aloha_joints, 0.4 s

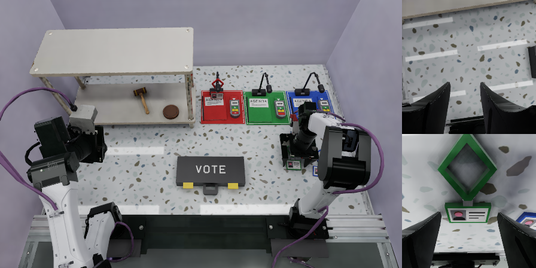R joints -7 98 54 -47 0 -4, 235 -339 13, -2 0 -100, -7 -100 0, 75. L joints 17 43 61 -62 18 17, 193 321 244, 74 -9 -67, -13 -99 0, 43. Camera -176 -5 964, 49 2 -87, 0 -100 -2
[0.304, 0.752, 1.062, -1.090, 0.315, 0.302, 0.49, -0.117, 1.713, 0.950, -0.816, 0.000, -0.067, 0.86]

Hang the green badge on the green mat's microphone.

[0.304, 0.752, 1.062, -1.090, 0.315, 0.302, 0.49, -0.116, 1.712, 0.949, -0.814, 0.006, -0.064, 0.28]
